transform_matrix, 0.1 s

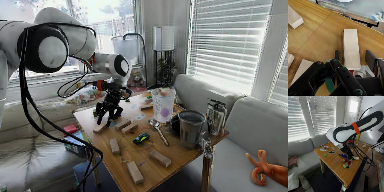R 422 147 17, -67 -26 -70, -36 93 0, 49. Camera 127 -451 416, 63 67 -39, 72 -70 -4
matrix: -0.653 -0.362 -0.665 0.422 -0.253 0.932 -0.259 0.147 0.714 -0.001 -0.700 0.017; gripper: 0.049

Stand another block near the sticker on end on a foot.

matrix: -0.656 -0.364 -0.661 0.421 -0.256 0.931 -0.258 0.146 0.710 0.000 -0.704 0.019
